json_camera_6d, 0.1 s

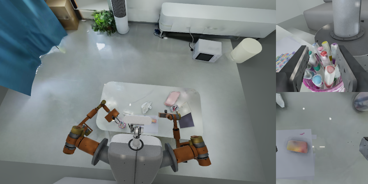R 301 255 1352, 1 7 100, 100 8 -2, 84. L -235 356 1393, 67 74 -2, -74 67 -3, 25. Camera 1591, 1 -34 -94
{"right": {"position": [0.301, 0.255, 1.352], "rotation": [0.081, -0.994, 0.071, 0.997, 0.080, -0.019], "gripper": 0.084}, "left": {"position": [-0.235, 0.356, 1.393], "rotation": [0.013, -0.037, -0.999, -0.741, 0.671, -0.035], "gripper": 0.025}}

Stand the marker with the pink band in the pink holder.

{"right": {"position": [0.298, 0.258, 1.353], "rotation": [0.078, -0.994, 0.077, 0.997, 0.077, -0.016], "gripper": 0.084}, "left": {"position": [-0.255, 0.325, 1.367], "rotation": [0.015, -0.042, -0.999, -0.741, 0.670, -0.039], "gripper": 0.030}}
